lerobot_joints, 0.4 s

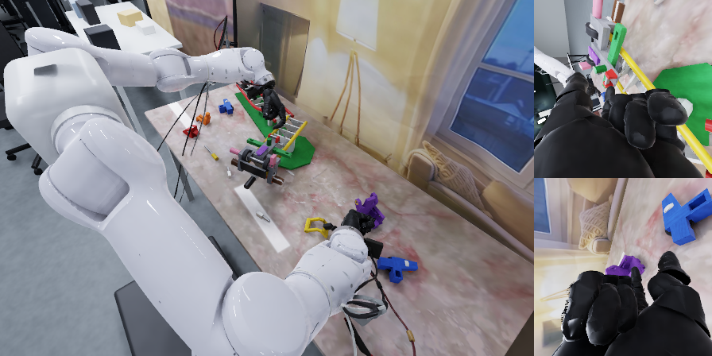R joints -57 -16 22 -82 -115 8 -18, 496 -436 102, 50 -48 -72, -69 -73 2, 37, tips -20 -127 181, -17 -176 185, -18 -134 104, -4 -136 98, 14 -135 95. L joints 26 -75 -43 -28 -7 -21 -76, 498 60 217, -70 -71 2, 45 -46 -77, 38, tips 3 129 197, 6 178 185, 1 131 108, 14 131 99, 30 132 94. Camera 39 -550 773, 39 54 -75, 81 -59 0
{"right_j1.pos": -57.4, "right_j2.pos": -16.1, "right_j3.pos": 21.5, "right_j4.pos": -82.1, "right_j5.pos": -114.6, "right_j6.pos": 8.4, "right_j7.pos": -17.7, "right_grip.pos": 39, "right_thumb_x.pos": -20.1, "right_thumb_y.pos": -127.1, "right_thumb_z.pos": 181.0, "right_index_x.pos": -17.0, "right_index_y.pos": -176.2, "right_index_z.pos": 184.8, "right_middle_x.pos": -17.8, "right_middle_y.pos": -134.1, "right_middle_z.pos": 104.2, "right_ring_x.pos": -4.1, "right_ring_y.pos": -136.1, "right_ring_z.pos": 97.9, "right_little_x.pos": 13.5, "right_little_y.pos": -134.6, "right_little_z.pos": 95.1, "left_j1.pos": 26.0, "left_j2.pos": -75.1, "left_j3.pos": -43.2, "left_j4.pos": -28.3, "left_j5.pos": -7.1, "left_j6.pos": -21.1, "left_j7.pos": -75.9, "left_grip.pos": 41, "left_thumb_x.pos": 3.1, "left_thumb_y.pos": 129.4, "left_thumb_z.pos": 197.0, "left_index_x.pos": 6.2, "left_index_y.pos": 178.2, "left_index_z.pos": 185.4, "left_middle_x.pos": 0.9, "left_middle_y.pos": 130.6, "left_middle_z.pos": 108.2, "left_ring_x.pos": 14.0, "left_ring_y.pos": 130.7, "left_ring_z.pos": 98.6, "left_little_x.pos": 30.2, "left_little_y.pos": 131.7, "left_little_z.pos": 94.0}

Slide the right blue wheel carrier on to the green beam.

{"right_j1.pos": -59.1, "right_j2.pos": -18.0, "right_j3.pos": 20.9, "right_j4.pos": -77.2, "right_j5.pos": -113.8, "right_j6.pos": 11.2, "right_j7.pos": -17.9, "right_grip.pos": 42, "right_thumb_x.pos": -19.3, "right_thumb_y.pos": -127.9, "right_thumb_z.pos": 180.7, "right_index_x.pos": -16.9, "right_index_y.pos": -176.2, "right_index_z.pos": 184.8, "right_middle_x.pos": -17.8, "right_middle_y.pos": -134.1, "right_middle_z.pos": 104.2, "right_ring_x.pos": -4.1, "right_ring_y.pos": -136.1, "right_ring_z.pos": 97.9, "right_little_x.pos": 13.6, "right_little_y.pos": -134.6, "right_little_z.pos": 95.3, "left_j1.pos": 24.9, "left_j2.pos": -74.5, "left_j3.pos": -38.0, "left_j4.pos": -28.0, "left_j5.pos": -11.4, "left_j6.pos": -21.4, "left_j7.pos": -74.6, "left_grip.pos": 43, "left_thumb_x.pos": 3.6, "left_thumb_y.pos": 129.6, "left_thumb_z.pos": 196.9, "left_index_x.pos": 6.7, "left_index_y.pos": 177.6, "left_index_z.pos": 185.1, "left_middle_x.pos": 0.9, "left_middle_y.pos": 130.6, "left_middle_z.pos": 108.2, "left_ring_x.pos": 14.0, "left_ring_y.pos": 130.7, "left_ring_z.pos": 98.6, "left_little_x.pos": 30.2, "left_little_y.pos": 131.7, "left_little_z.pos": 94.0}
